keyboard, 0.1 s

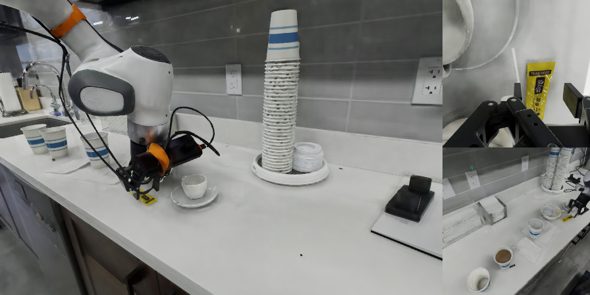R -209 305 550, -24 94 23, -71 -1 -71, 51. Camera 337, -2 34 94, 100 5 0

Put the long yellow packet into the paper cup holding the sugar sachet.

> f2 x1
